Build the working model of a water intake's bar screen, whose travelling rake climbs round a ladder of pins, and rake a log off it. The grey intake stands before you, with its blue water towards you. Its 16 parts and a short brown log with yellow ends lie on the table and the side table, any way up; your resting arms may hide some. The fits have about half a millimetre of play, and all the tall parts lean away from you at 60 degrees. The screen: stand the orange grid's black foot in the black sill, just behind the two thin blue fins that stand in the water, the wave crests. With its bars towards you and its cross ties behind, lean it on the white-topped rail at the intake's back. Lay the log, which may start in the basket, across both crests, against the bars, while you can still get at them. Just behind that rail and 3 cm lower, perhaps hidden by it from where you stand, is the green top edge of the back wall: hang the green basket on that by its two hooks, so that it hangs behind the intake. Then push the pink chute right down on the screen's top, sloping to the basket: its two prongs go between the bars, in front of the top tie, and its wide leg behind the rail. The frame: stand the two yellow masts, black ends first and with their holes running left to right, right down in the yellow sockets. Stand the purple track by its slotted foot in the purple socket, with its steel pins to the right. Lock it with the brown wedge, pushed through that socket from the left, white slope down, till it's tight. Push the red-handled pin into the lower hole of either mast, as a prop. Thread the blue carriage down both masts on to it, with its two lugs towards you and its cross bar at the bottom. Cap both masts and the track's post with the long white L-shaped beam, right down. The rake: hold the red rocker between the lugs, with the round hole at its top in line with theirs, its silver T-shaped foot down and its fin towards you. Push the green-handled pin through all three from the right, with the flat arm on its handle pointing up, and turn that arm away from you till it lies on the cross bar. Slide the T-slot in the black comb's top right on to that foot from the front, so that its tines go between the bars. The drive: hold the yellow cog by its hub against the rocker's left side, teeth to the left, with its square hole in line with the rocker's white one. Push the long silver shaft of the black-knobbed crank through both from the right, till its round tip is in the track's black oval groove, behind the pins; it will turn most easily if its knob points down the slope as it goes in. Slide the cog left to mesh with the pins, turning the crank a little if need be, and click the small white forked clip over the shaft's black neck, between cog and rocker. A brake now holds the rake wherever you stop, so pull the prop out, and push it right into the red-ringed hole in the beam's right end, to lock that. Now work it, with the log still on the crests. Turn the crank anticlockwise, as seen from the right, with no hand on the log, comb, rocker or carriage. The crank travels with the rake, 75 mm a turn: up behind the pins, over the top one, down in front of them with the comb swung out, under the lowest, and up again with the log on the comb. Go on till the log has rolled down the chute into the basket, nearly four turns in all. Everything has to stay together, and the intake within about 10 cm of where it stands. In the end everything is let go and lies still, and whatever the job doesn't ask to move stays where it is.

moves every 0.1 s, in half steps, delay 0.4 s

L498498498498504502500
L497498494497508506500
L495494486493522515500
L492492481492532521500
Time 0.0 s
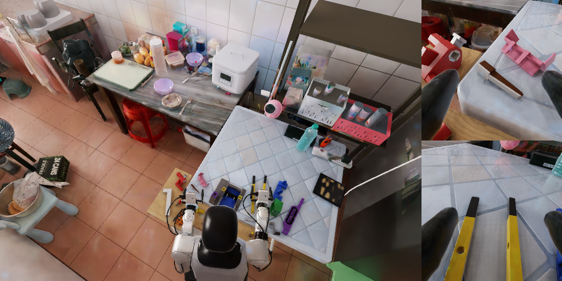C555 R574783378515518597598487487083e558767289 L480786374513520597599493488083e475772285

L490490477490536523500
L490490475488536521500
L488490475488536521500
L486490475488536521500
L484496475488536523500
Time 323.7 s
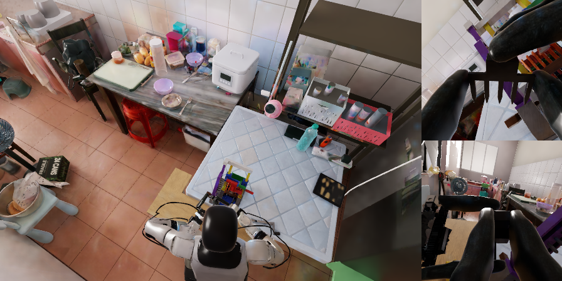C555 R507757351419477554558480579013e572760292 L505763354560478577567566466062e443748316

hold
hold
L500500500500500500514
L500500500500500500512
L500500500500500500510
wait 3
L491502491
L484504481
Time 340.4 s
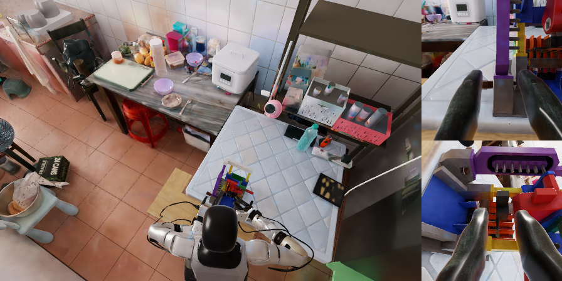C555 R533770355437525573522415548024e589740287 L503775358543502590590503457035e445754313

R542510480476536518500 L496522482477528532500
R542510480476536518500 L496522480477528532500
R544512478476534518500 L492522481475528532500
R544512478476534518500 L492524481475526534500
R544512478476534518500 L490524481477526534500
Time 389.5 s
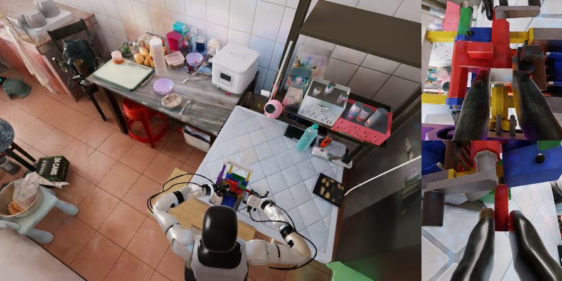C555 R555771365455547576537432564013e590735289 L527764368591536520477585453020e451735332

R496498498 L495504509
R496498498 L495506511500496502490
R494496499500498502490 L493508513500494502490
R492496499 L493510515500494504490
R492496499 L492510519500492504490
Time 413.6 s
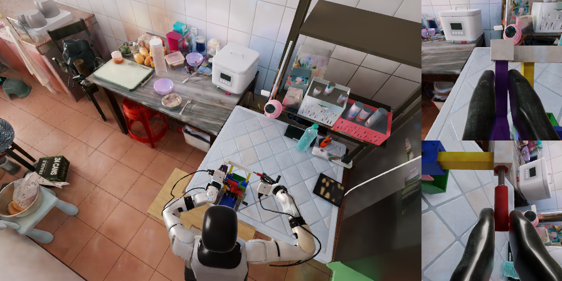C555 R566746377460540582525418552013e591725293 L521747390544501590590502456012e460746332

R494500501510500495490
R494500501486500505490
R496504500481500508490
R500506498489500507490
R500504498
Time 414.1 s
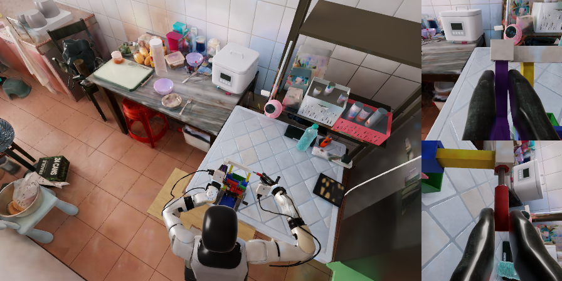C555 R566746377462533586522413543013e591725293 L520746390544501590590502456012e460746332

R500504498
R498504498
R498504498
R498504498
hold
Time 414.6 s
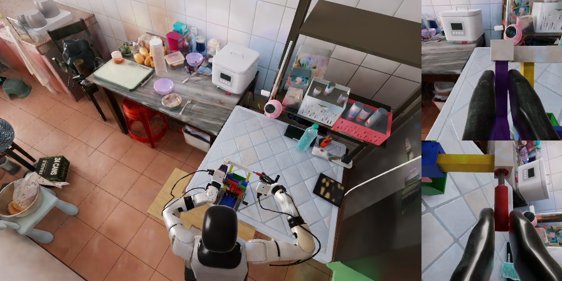C555 R565746377461538584523416549013e591725293 L520746390544501590590502456012e460746332

hold
R500504498
R500506496500498498490
R499508494504498496490
R499510494509500491490
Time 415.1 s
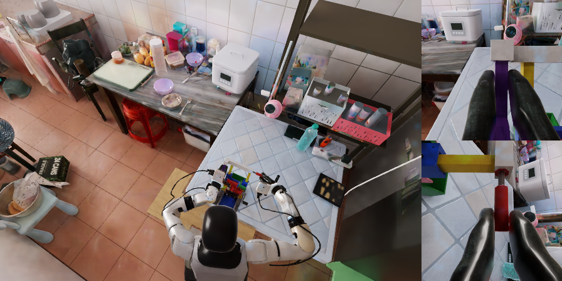C555 R565746377460538584524416549013e591725293 L520746390544501590590502456012e460746332

R500510496496500496490 L502500498
R498508496480498504490 L504500498
R494504499494498499490 L504500496
R494502499519498490490 L506500495
R490500501513498493490 L508500495500502498490
R488498501494496501490 L508500495
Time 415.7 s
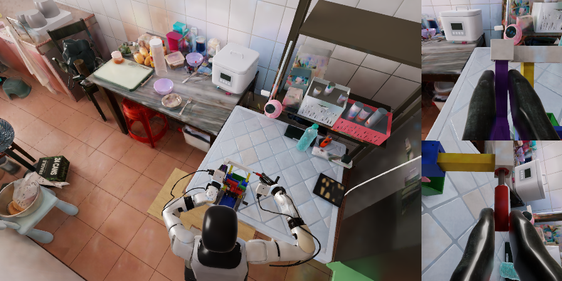C555 R565746377461536585524415547013e591725293 L520746390544501590590502456012e460746332

R486500501477496508490 L510500495
R486500501471498515490 L511500493500504498490
R486500501492498505490 L511500493
R488500501514498495490 L513500493498506498490
R486496501529498487490 L513500491498506498490
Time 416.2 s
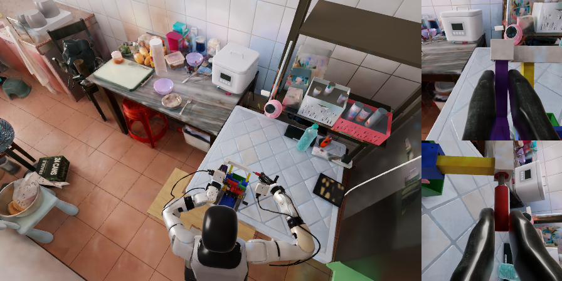C555 R564746378460536584523415548013e591726294 L520746390544501590590502456012e460746332

R482494502533496485490 L515500491498506498490
R480494502512494495490 L515500491498508498490
R478494502490494505490 L517500490498508498490
R478496500477494512490 L517500490498508498490
R480498498475494514490 L519500488498508498490
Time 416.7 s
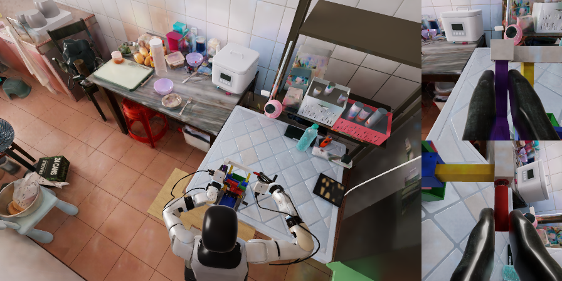C555 R563746378460536584525416548013e591726295 L521746390544501590590502456012e460746332

R486498497492496505490 L519500488498508498490
R486496497512494497490 L519500488498508498490
R490498497514496495490 L513500493498506498490
R496498498510496495490 L508500495500504498490
R498500498502498496490 L504500498500502498490
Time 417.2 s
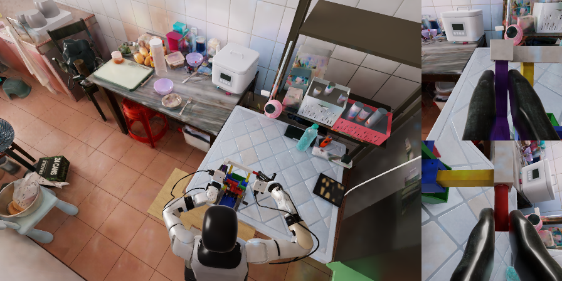C555 R561746379460541582526419553013e591726296 L520746390543501590590502457012e460746332

R502502498 L498500502500500500490
hold
hold
hold
hold
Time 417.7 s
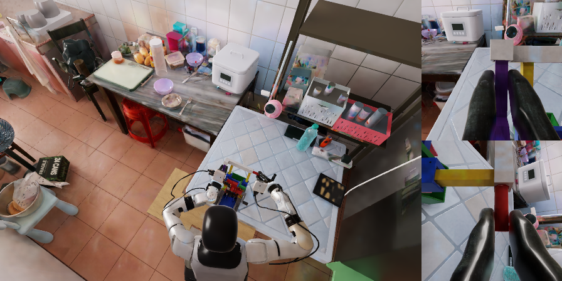C555 R562746379461537584525416549013e591726296 L521746390543501590590502457012e460746332

hold
hold
hold
hold
hold
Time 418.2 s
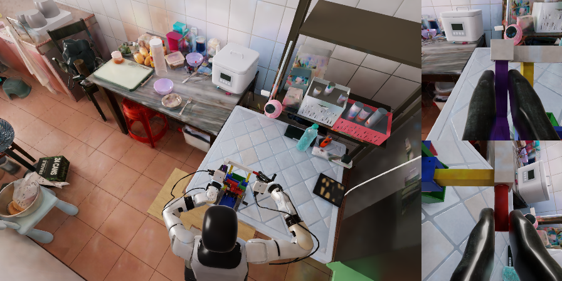C555 R562746379460537584525416548013e591726296 L521746390544501590590503456012e460746332

hold
R500500500500500500514 L500498498
R500502500500500500514
R505496489500502500510 L502498498502500500514
R510486481 L502498498502500500505
R515478472
R511474471 L504516496496502504500
R511472469505500506500 L504518496487502509500
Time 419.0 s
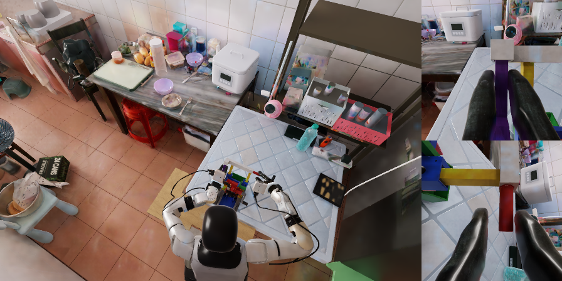C555 R562747378460539583523417550025e591726295 L521746390544501590590502456013e460746332

R511464471507500505500 L504518496477502512500
R493484469505496512511 L504516496471500513500
R473506470502492518511 L502516496471500513500
R472512479502492518506 L502518496477502510500
R476532476497494514500 L502516496486502505500
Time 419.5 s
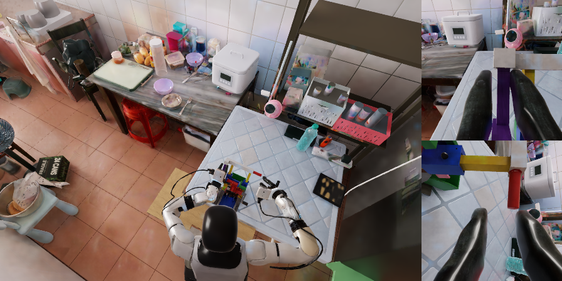C555 R566747370462543582522418553025e592719288 L521744390544501590590503456017e460745333

R477552468493496515500 L504514496492502503500
R477562464491496515500 L504508496
R476566462491494515500 L504510496496502502490
R476566460491494513500e498548482 L504508498496502502490
R477562464493494511500 L502508498498500502495
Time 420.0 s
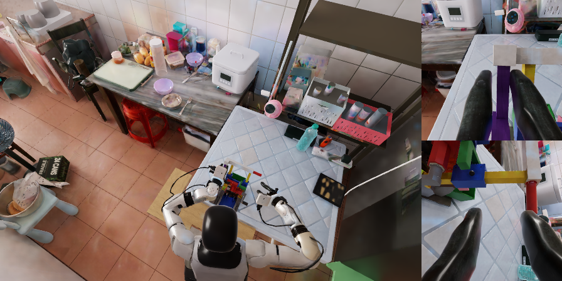C555 R562751363454541579527422556035e591718284 L520745390543516589590502456017e460741335

R486544475495498507500 L500508498498500502495
R490540479494498505500 L500506500498500500495
R492536483495498507500 L500506498
R493536485497500506500 L500506498
R495530486496500504500 L500506500
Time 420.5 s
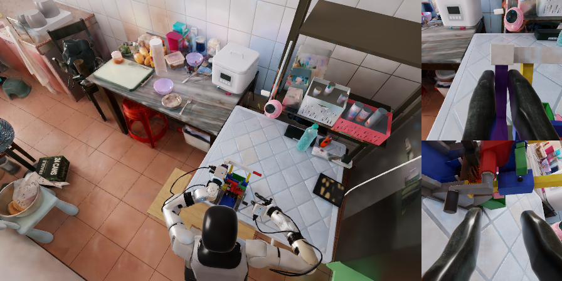C555 R556764355446540574531428562035e591727281 L521745390543516589590502456012e460741335

R495526488 L500504500
R497522492496500504500 L500504500
R495518492 L500504500
R497518492 L500504500
R495520490498500504500 L500504500
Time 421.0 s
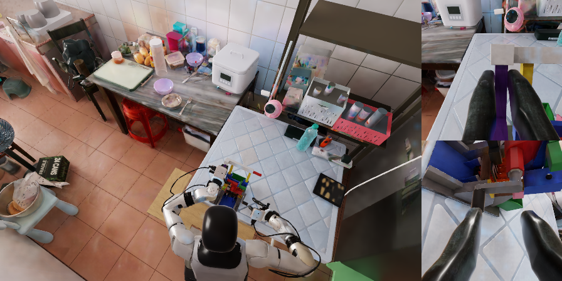C555 R554771351443541571531431565035e590731279 L521745390543516589590502456012e460741335

R497518492
R498512496 L500504500
R498506498
hold
hold
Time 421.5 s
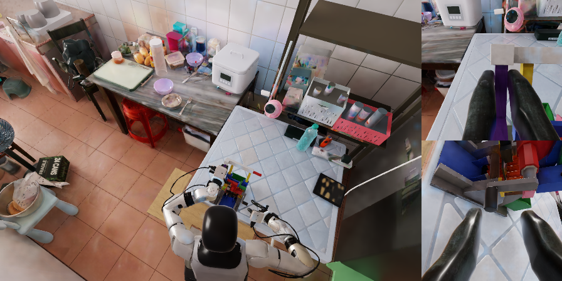C555 R553775350442541570531432566035e590734279 L521745390543516589590502456012e460741335

hold
R491506507498504504495
R485510511498504504495
R483510512498502504493
R485512507
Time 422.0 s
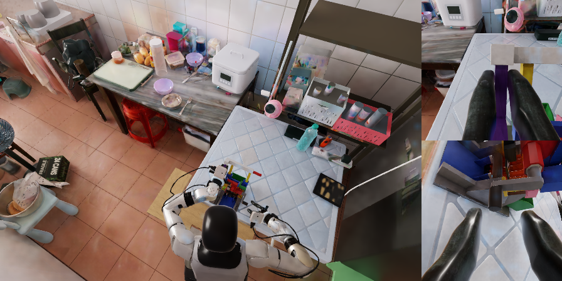C555 R553776349441541570531432566035e590735279 L521745390543516589590502456012e461741335

R487512507
R489512507
R492510505
R492510505
R489510507498502502500
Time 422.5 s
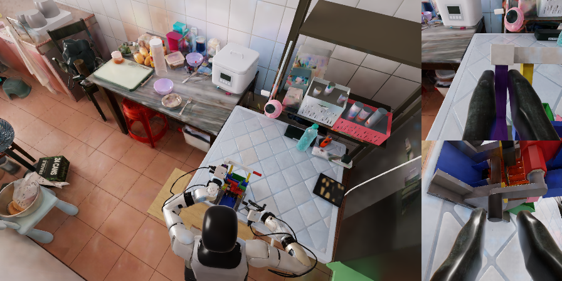C555 R550777352441539571534432565028e589738280 L521745390543516589590502456012e461741335

R490508505
R496506502498500500495
R500504500498500498495
R500502500498500500490
R500502498498500500490
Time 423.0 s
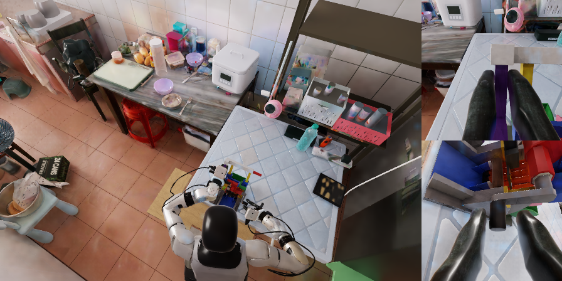C555 R547778353441539571535433565028e588740282 L521745390543516589590502456012e461741335

R498502498498500500490
R500500500500500500492
R500500500500500500493
R500498500500500500495
R500500500500500500505
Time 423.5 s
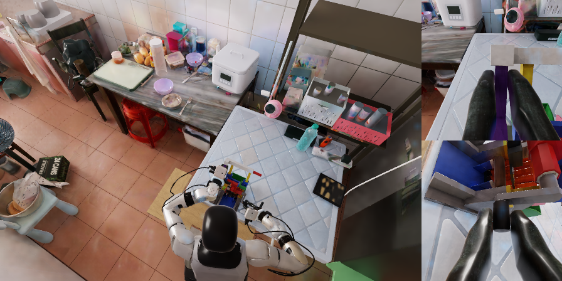C555 R547779353442540571535434566016e588741282 L521745390543516589590502456012e461741335

hold
hold
hold
hold
R507502511
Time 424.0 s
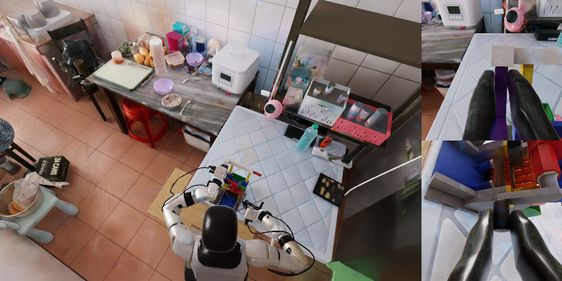C555 R547779353442540571535433566015e588741282 L521745390543516589590502456012e461741335

R514506523498502504500
R519506532
R519502534
R521496536
R522490538
R522484538
R521480536
R521472534
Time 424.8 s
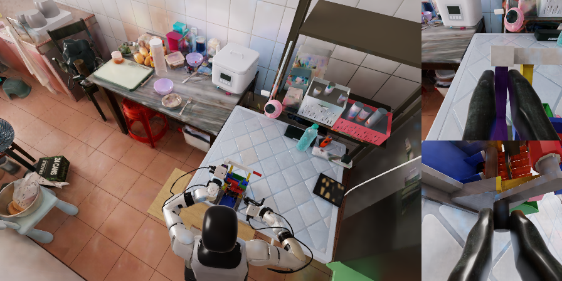C555 R550780359441540570535434567015e587743286 L521745390543516589590502456012e461741335

R521466534
R521458532
R521452532
R517446529
R514442525504504502500
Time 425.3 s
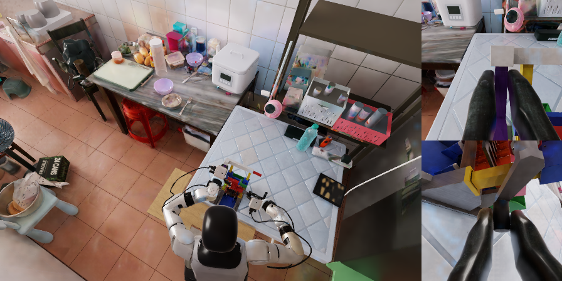C555 R553777366441541569535435568015e587743291 L521745390543516589590502456012e461741335

R512440519
R507440513
R505440508504500504500
R502440504
R498442498
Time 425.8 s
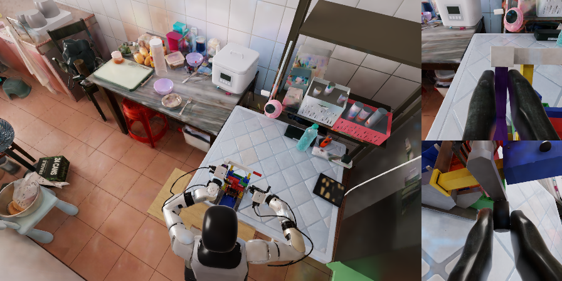C555 R556769370442542570535436568015e588739294 L521745390543516589590502456012e461741335

R495446492
R493452485
R490456481
R488462479
R488468477
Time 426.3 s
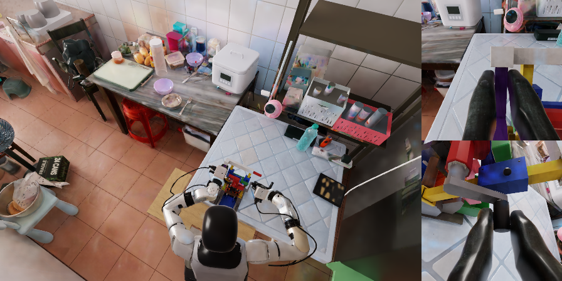C555 R557759371442541571536435567015e590734294 L521745390544516589590502456012e461741335

R485474473
R485480471
R485486469
R485492469
R485498469e500494474
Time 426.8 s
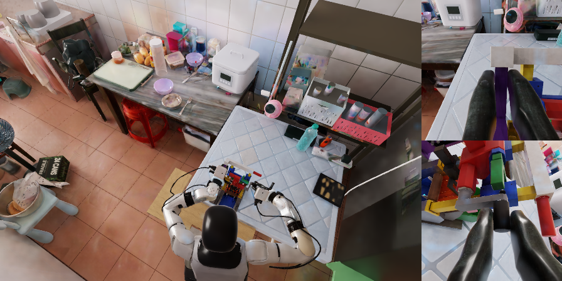C555 R555751367442539572536434566015e592727289 L521745390544516589590502456012e461741335

R485502469e500502474
R485508471
R487512473
R488518475
R490522477
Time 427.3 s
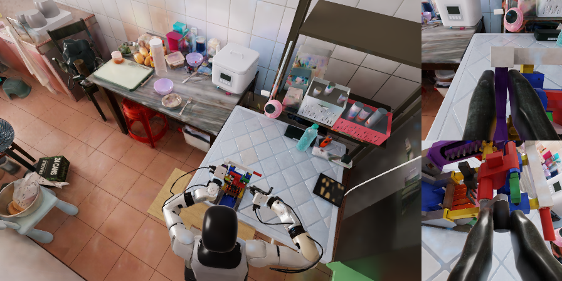C555 R552749360441538571537435566015e592722284 L521745390544516589590502456012e461741335

R492526481
R493528485
R495534486
R497538490
R500538496
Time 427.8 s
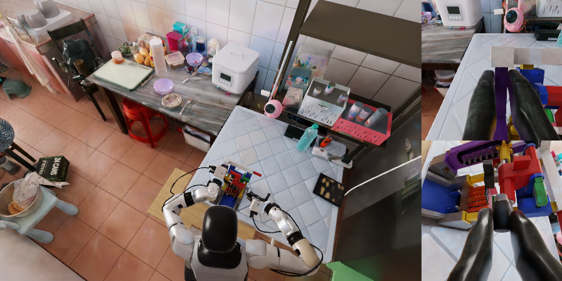C555 R548752354441539571537435566015e591723280 L521745390543516589590502456012e461741335

R502538500
R505538506
R507538511
R511534515
R514530519
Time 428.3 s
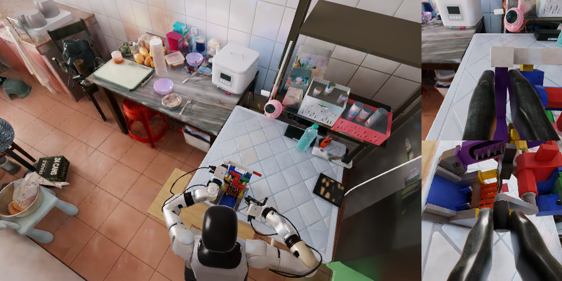C555 R547759352441539570536435567015e591727279 L521745390543516589590502456012e461741335

R514526523
R517524527
R519518528
R519514530
R519506532
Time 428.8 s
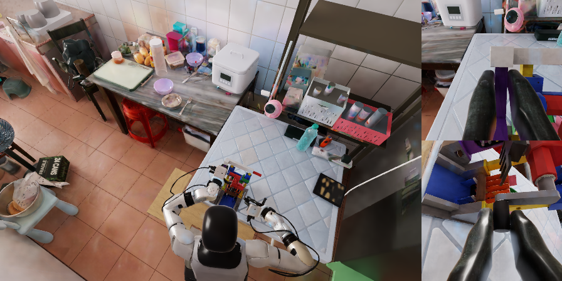C555 R548767354441540570536435567015e590733281 L521745390543516589590502456012e461741335

R519502532
R519494530
R517488529
R514482525
R512478523
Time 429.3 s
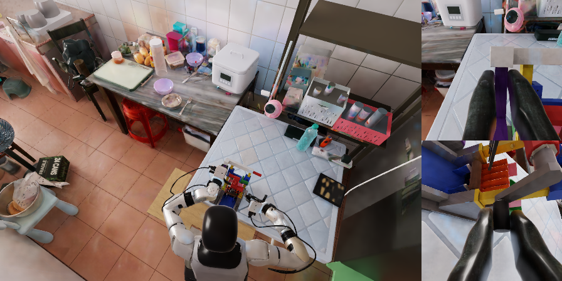C555 R551771360441541570535435568015e589738285 L521745390543516589590502456012e461741335

R512474519
R510468517
R507462513
R507460511
R502460504
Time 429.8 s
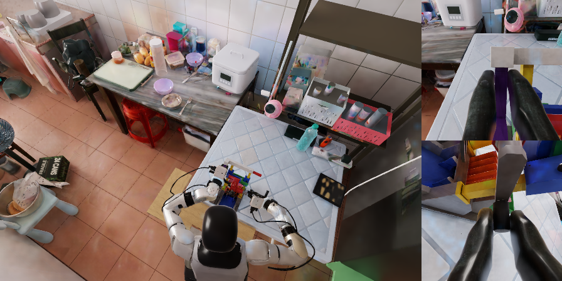C555 R553770364441541570535435568015e589739289 L521745390543516589590502456012e461741335

R500460498
R495462492
R495464488
R492468483
R490470479
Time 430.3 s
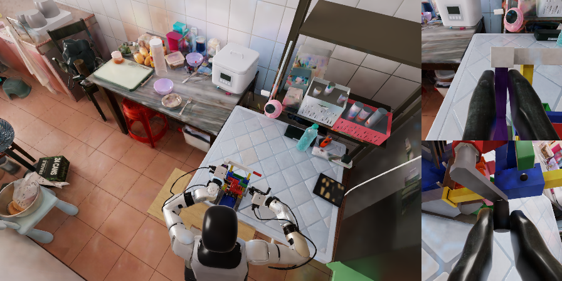C555 R554765366441541570535435567015e590736290 L521745390543516589590502456012e461741335

R488476475
R487480473
R485486471
R485490469
R485494469
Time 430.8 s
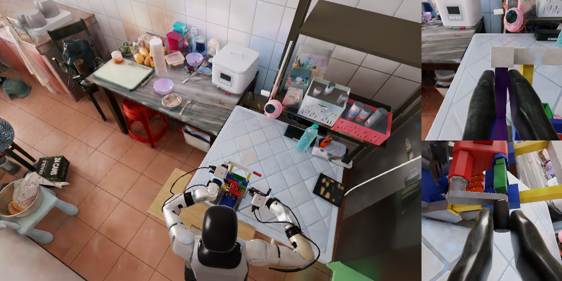C555 R553758362441540570536435567015e591731286 L521745390543516589590502456012e461741335

R485498469e497500470
R485504471e495506470
R487506471
R487514471
R487518473
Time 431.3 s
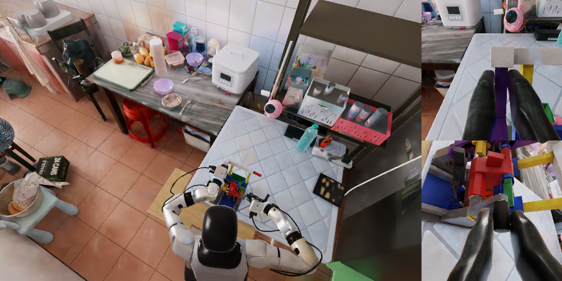C555 R548757354441540570536436568015e591726280 L521745390543516589590502456012e461741335

R488522479
R488526479
R490524483
R495516488
R495514490
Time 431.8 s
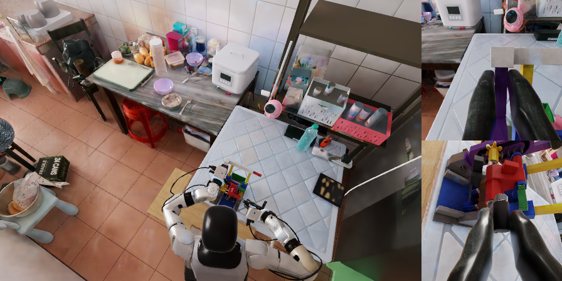C555 R545760347441539571536435567015e590727275 L521745390543516589590502456012e461741335

R495516490
R495518490
R497518492
R497516492
R497514494
